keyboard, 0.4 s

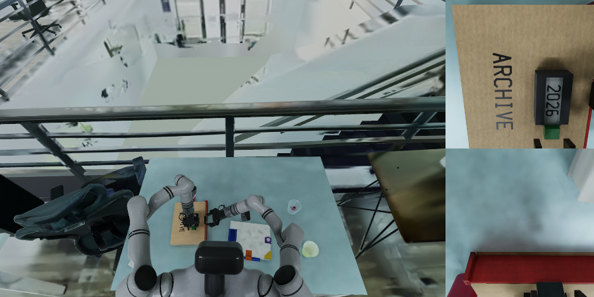R -108 1153 421, -75 66 -2, 3 1 -100, 51. L -196 1134 373, 1 96 -29, 100 -1 2, 33. Camera 1233, -2 78 62, 100 3 0

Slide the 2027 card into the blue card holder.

R> d20 r21 s2 i9 q5 z2 L> a28 r29 s11 i2 e9 l3
